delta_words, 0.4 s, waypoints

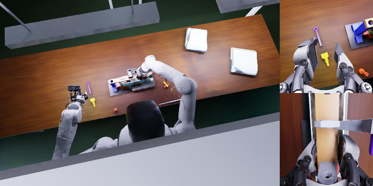R -44 1277 447, -50 86 -11, -22 0 98, 39. L -417 1131 281, 0 63 78, 100 0 0, 29. Camera 1425, 0 97 23, 100 1 0

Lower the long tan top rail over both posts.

R left 1 down 6 tipaway 0 close 17 L right 0 tipaway 0 open 1
